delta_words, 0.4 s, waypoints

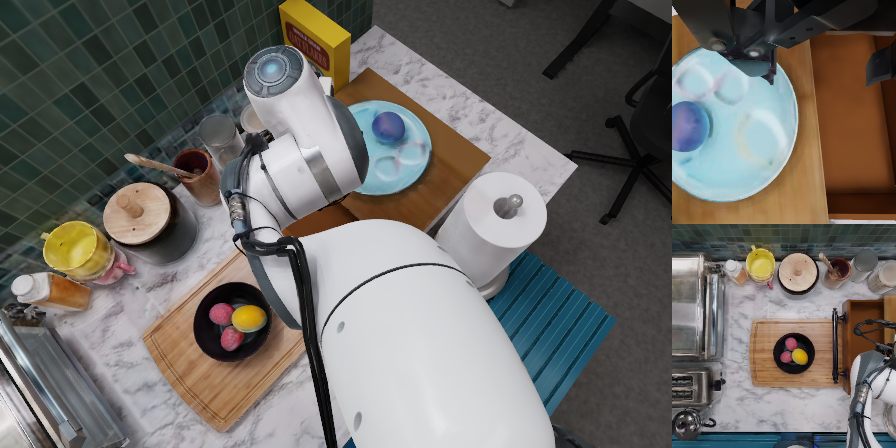R -5 702 361, 17 97 16, -74 23 -63, 85. Camera 943, 0 93 35, 100 0 0

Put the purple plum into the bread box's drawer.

R right 108 up 7 away 152 tipnear 8 cw 4 tipleft 9 open 1
